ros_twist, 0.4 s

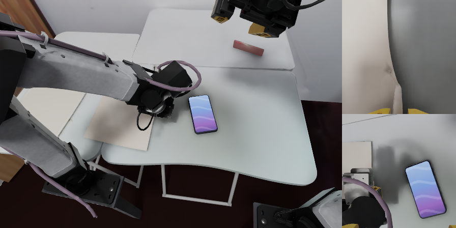R 271 -63 326, 46 29 -84, 0 -95 -33, 52. L 268 127 26, 49 17 -86, 0 -98 -19, 9. Camera -77 -30 554, 51 17 -84, 20 -98 -8

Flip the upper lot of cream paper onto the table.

right_twist: {linear: {x: 0.000, y: 0.000, z: 0.000}, angular: {x: 0.00, y: 0.00, z: 0.00}}
right_gripper: {position: 0.051}
left_twist: {linear: {x: 0.001, y: 0.001, z: 0.001}, angular: {x: 0.00, y: -0.01, z: 0.01}}
left_gripper: {position: 0.031}
